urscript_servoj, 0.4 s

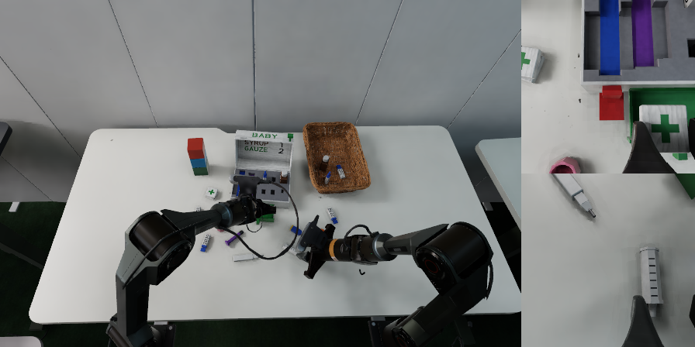R joints 32 98 -25 -51 -19 23, 235 -100 56, 29 50 -81, 86 -51 0, 36. L joints -43 115 -65 45 26 -75, 368 61 79, 49 -6 -87, -12 -99 0, 32. Camera -89 43 963, 55 -2 -84, -2 -100 1
servoj([0.5508, 1.7174, -0.4348, -0.8941, -0.3260, 0.4006]) # right
rq_move(162) # right
servoj([-0.7459, 2.0011, -1.1331, 0.7903, 0.4542, -1.3024]) # left
rq_move(170) # left

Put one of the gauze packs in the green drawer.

servoj([-0.7653, 2.0441, -1.1731, 0.8598, 0.4627, -1.3921]) # left
rq_move(198) # left
